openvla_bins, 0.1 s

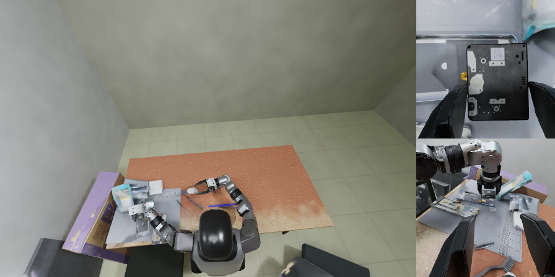R -66 295 960, -95 30 -8, -31 -86 41, 42. L -398 453 1028, -45 53 72, -27 -85 46, 54. Camera 1121, -3 -65 -76

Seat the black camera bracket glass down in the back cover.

127 129 127 128 128 128 134 127 129 130 126 128 126 146
